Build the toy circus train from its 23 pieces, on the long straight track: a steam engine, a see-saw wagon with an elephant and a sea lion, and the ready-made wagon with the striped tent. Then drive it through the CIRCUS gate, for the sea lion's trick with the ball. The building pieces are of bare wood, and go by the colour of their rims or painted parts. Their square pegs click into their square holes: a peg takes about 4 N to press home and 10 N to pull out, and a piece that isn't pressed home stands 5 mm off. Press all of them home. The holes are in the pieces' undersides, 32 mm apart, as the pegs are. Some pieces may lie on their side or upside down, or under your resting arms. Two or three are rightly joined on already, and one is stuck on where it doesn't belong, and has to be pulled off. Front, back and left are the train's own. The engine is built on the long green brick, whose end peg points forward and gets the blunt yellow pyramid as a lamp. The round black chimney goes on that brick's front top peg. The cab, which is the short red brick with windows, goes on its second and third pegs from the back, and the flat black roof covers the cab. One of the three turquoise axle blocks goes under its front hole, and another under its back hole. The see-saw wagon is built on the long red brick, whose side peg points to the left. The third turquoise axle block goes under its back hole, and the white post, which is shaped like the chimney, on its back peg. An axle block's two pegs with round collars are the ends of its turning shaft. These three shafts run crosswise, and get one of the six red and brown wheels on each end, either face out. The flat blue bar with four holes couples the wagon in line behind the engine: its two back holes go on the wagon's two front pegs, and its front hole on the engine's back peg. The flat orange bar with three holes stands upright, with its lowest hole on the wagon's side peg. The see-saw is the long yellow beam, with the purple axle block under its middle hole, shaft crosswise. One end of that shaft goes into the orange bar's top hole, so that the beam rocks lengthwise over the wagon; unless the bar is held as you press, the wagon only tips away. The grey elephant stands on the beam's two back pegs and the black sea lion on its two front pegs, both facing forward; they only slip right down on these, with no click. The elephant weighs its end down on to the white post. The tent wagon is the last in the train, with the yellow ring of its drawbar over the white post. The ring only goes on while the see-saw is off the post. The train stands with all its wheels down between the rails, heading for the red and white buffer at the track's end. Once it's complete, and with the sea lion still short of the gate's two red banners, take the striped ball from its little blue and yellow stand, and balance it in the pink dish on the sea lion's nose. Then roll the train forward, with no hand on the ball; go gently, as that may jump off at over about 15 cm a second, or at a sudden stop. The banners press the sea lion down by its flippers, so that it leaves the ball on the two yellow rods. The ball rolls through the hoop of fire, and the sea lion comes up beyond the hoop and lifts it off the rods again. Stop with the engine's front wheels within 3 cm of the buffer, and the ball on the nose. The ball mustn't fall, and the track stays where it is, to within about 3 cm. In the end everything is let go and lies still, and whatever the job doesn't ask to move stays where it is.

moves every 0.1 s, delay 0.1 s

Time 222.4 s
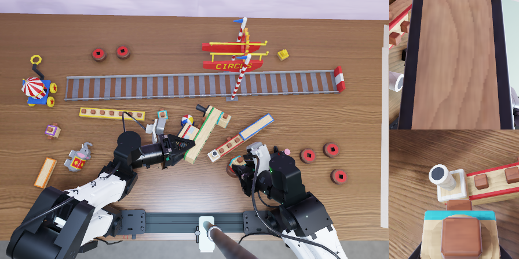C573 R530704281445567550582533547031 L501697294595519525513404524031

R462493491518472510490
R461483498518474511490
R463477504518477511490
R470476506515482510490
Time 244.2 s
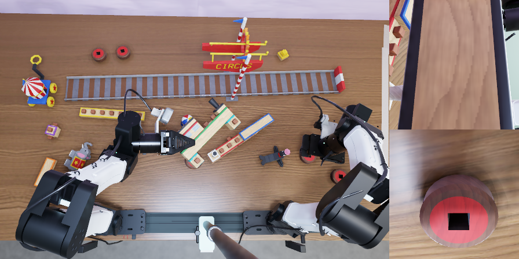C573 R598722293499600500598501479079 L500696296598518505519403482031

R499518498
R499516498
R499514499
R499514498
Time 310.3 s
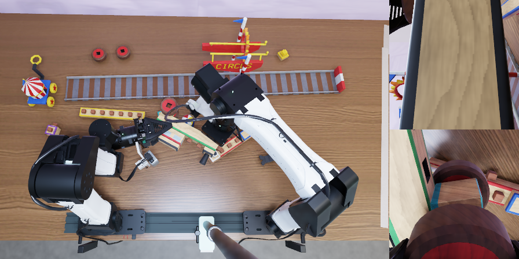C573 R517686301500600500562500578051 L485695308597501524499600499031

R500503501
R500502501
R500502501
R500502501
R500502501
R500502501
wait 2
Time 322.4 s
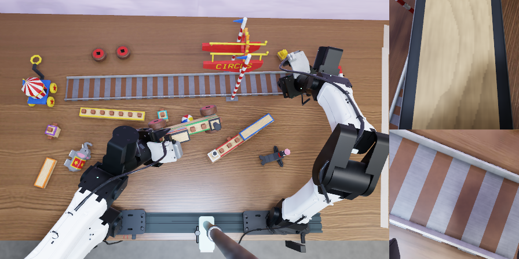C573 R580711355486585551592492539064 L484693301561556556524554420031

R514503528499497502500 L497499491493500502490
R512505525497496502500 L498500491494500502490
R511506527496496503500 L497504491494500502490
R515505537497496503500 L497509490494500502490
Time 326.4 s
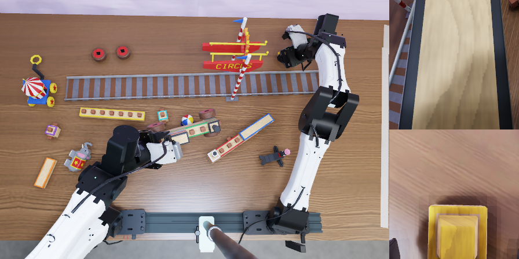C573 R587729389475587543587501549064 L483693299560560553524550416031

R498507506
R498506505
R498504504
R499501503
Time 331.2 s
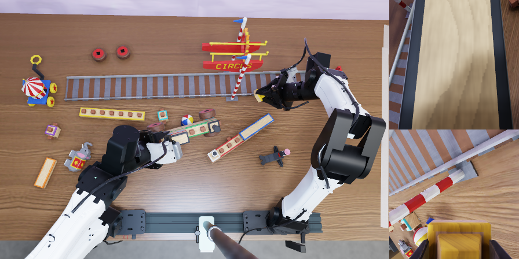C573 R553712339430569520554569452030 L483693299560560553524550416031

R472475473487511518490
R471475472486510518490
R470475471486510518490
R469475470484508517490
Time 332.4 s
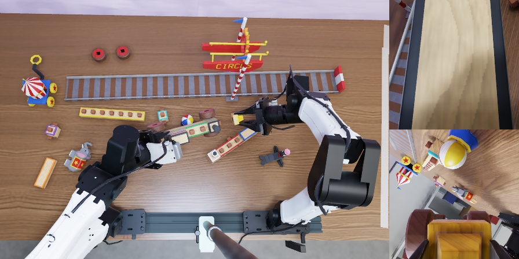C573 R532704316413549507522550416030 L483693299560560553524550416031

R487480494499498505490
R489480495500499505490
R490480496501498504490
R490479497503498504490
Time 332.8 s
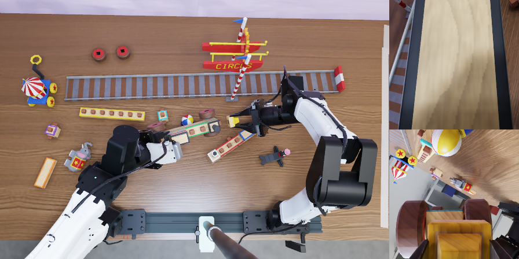C573 R529703314412548503522547414030 L483693299560560553524550416031

R489479497503497503490
R491479498504498503490
R494480500504499503490
R496482500504499503490
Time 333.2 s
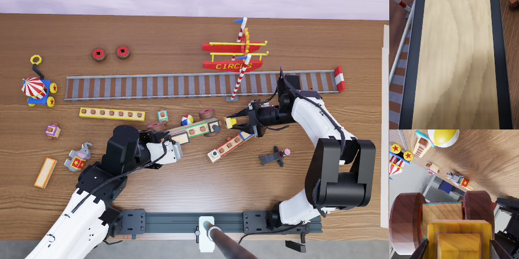C573 R526701313412548501524546415030 L483693299560560553524550416031

R497483501503500503490
R497484501504500503490
R497484501504500503490
R497486501504499503490
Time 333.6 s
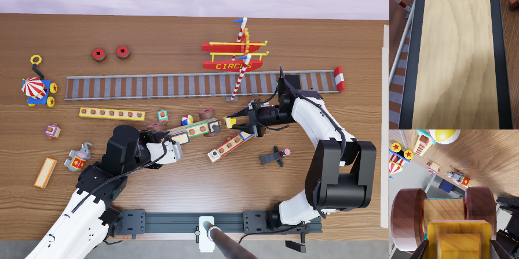C573 R526700313412547501524547415031 L483693299560560553524550416031

R498490501502499502490
R499496500
hold
hold
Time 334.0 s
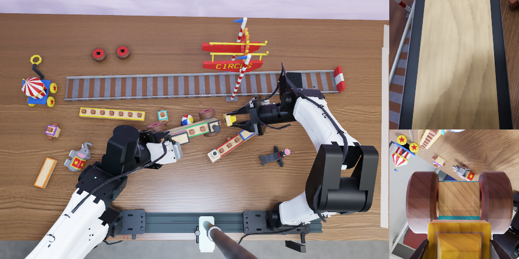C573 R526697313411545502523549416030 L483693299560560553524550416031

hold
hold
hold
hold
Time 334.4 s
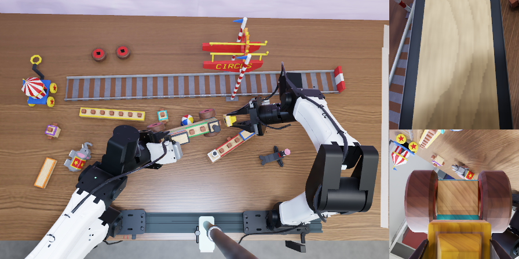C573 R526697313411545502523550416031 L483693299560560553524550416031

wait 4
R497501499
R494501498
R493501498
R494500497
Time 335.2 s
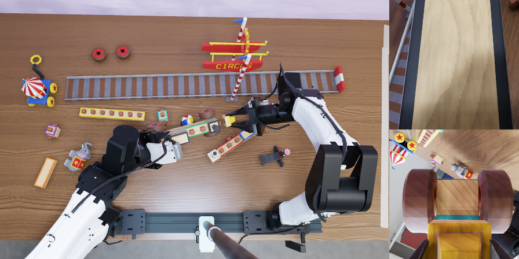C573 R524697313411545501524549417031 L483693299560560553524550416031

R495497498
R497497499
R498498500
hold
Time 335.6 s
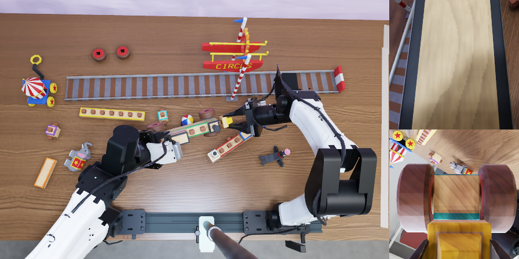C573 R523696312411545500525549417031 L483693299560560553524550416031

hold
hold
hold
hold
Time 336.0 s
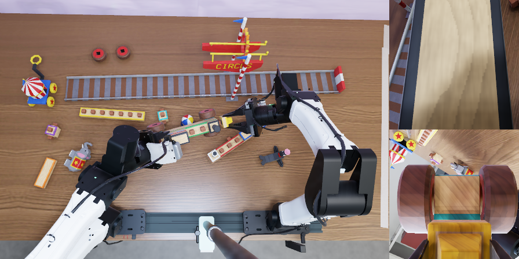C573 R523696312411545501524549416030 L483693299560560553524550416031

R499499500
R498498500
R498498499
R498498499
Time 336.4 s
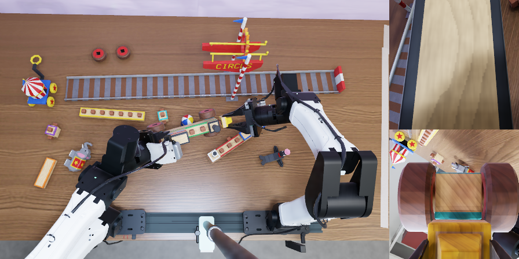C573 R522696312411545501524549416031 L483693299560560553524550416031

R498499499
R497500499
R498500499
hold
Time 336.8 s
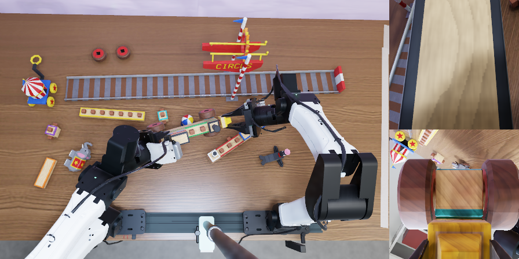C573 R522696312411545502523549416031 L483693299560560553524550417031

hold
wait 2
R499500499500500501490
R497500499499499503490
R497500499
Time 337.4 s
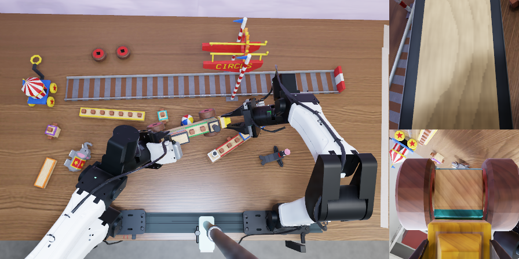C573 R521695312411545502523549416031 L483693299560560553524550417031

R496500499
R494500497499499503490 L502499499500501499490
R492499496499499504490 L504497499501502498490
R493499497498499503490 L504497499
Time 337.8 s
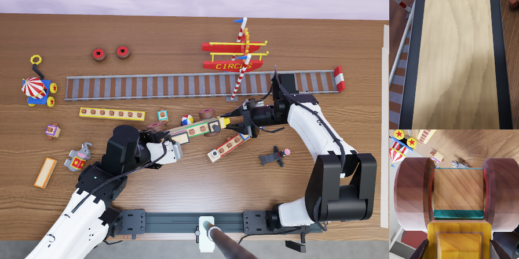C573 R521696311410545501523550416031 L483693299560560553524549416031

R492496496498498504490 L506494500502503497490
R491495495498497504490 L508491500503504496490
R490494494498497505490 L509490500503504495490
R491494494498497505490 L509490500503504495490
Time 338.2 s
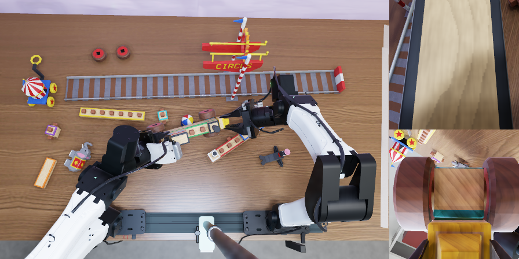C573 R520696311410544501523549416031 L483693299560560553524549416031

R492495495498498505490 L509490500503504495490
R492494495498498505490 L509490500503504496490
R492494495498498505490 L509490500503504496490
R492494495498497505490 L509490500503504496490
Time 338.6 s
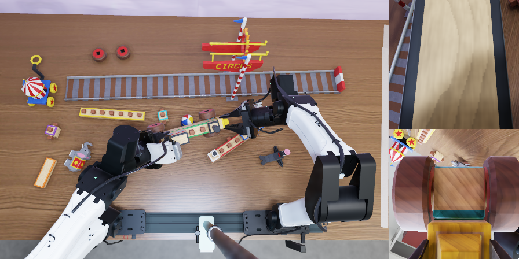C573 R520696311410544501523549416031 L483693299560560553524549416031

R493495495498498504490 L508491500503504496490
R494496495498498504490 L508491500503504496490
R494496496498498504490 L508491500503504496490
R494496496498498504490 L508491500503503496490
R494496495498498504490 L508491500503503496490
R494496496498498504490 L508491500503503496490
R494496495498498504490 L508491500503503496490
R494496496498498504490 L508491500503503496490
R494496496498498504490 L508491500503503496490
R494496496498498504490 L508491500503503496490
R494496495498498504490 L508491500503503496490
R496497497499499503490 L506493500502503497490
R498498498 L504496500501502498490
R498498499499499502490 L502497501501501498490
R500499500500500501490 L501499501501500499490
R501500501 L499501501500499500490
R501500501500500500518
R501500501500500500518
R501500501500500500516
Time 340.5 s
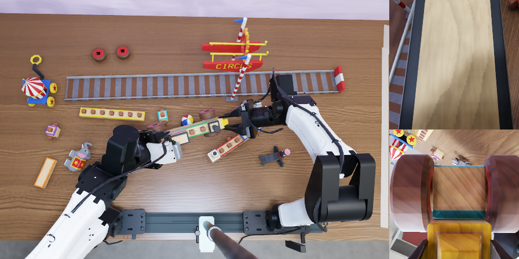C573 R519695311410543500523549416039 L484692299561559553524550417031

R503501502 L497504500
R505502503 L496506499498498502490
R505502504 L496506499498498502490
R504502503 L496506498498498502490
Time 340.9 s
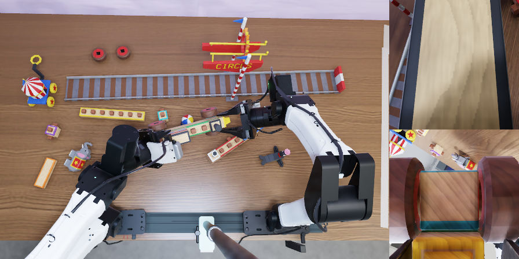C573 R518695310409542499523549416047 L484691300562558553524551417031

R503502503 L496506499498498502490
R503502504 L496506499498499502490
R503502504 L497506498
R502502503 L497505498
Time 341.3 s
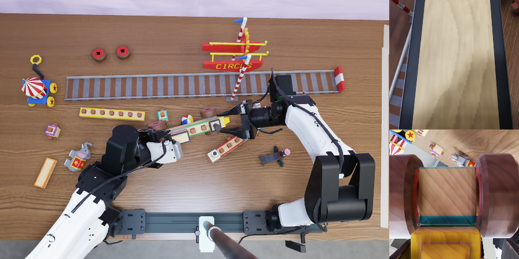C573 R519695310409542500523549416047 L484692300561558553524550417031

R501502502 L498504499
R500502501 L498503499
hold
hold
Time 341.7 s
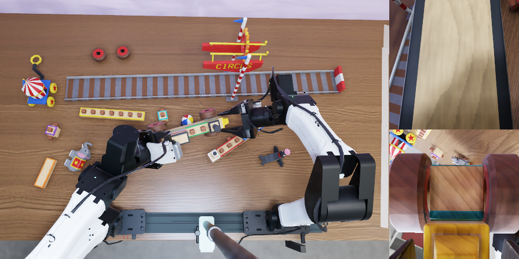C573 R519695311410543500524550416047 L484693299561560553524550416031

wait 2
R508497500 L492498503499497501490
R517492500 L484495507498494501490
R529487499 L472489512497490501490
R535485495500499499500 L465481516497488501490
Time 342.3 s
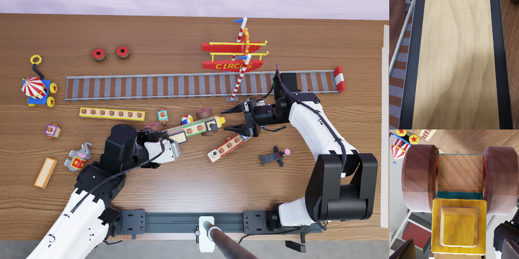C573 R523694313410543502523551417047 L480694300557562554527547416031

R525489490 L475477513499492500490
R519493484502497496500 L477475512498494499490
R516496482505497494500 L476478510496494498490
R518495483508498492500 L471480511494492498490
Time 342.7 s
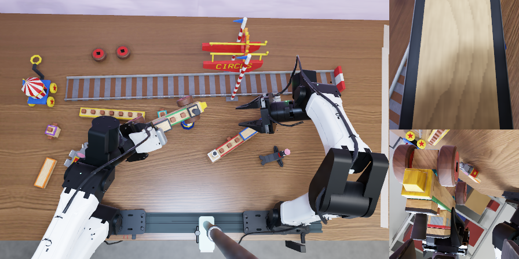C573 R532690313411545505523554419047 L469689305548564560538546420031

R511499482511499490509 L469481516493492498490
R501506478512499489509 L471482518492494497490
R494514477512499489505 L473484520492495496490
R490517486513500489508 L479487525493498496490
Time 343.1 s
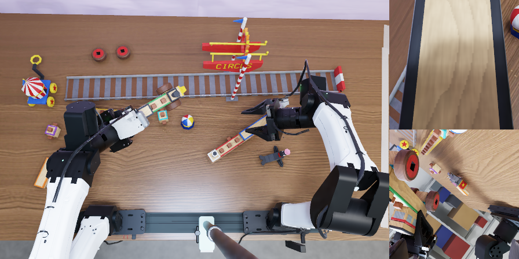C573 R535690309416553510529560425055 L457685312539569561549540423031

R488518495514501489508 L486490529493501495490
R488518501515502489500 L490492533493503494490
R489517508515503489508 L498496536494507493490
R490515514516504489508 L505499537494509493490
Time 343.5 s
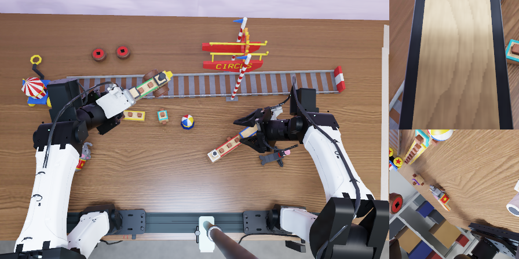C573 R531696304422560515537565433064 L449684323537573557554533422031

R490513518516504490500 L510501536495511492490
R491512520517504490500 L519503534494514491490
R492510522517504490500 L526504532494516491490
R492508522518504490500 L530504529494517491490
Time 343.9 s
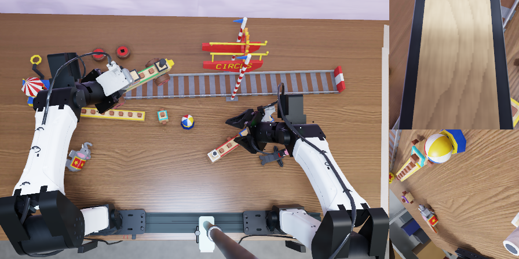C573 R528701307428566524544569442070 L449687337544575550549526417031

R492506523518504489500 L538505524493518490490
R492505523519504489500 L545506518492519490490
R493503524519504490500 L546506513492519489490
R494504524519504490500 L548507509491519489490
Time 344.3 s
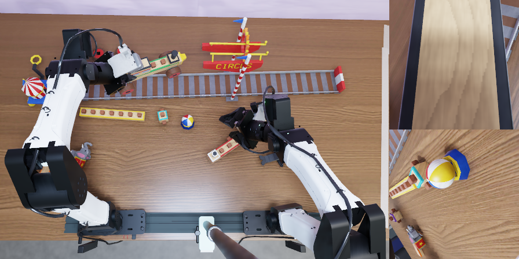C573 R524705312436569533551571452070 L457690349553575540538521410031

R494504525519504490500 L549507505490519489490
R493505524518504490500 L549507504490519489490
R492506525518504490500 L550509501489518489490
R492505525518504490500 L550511499489518489490
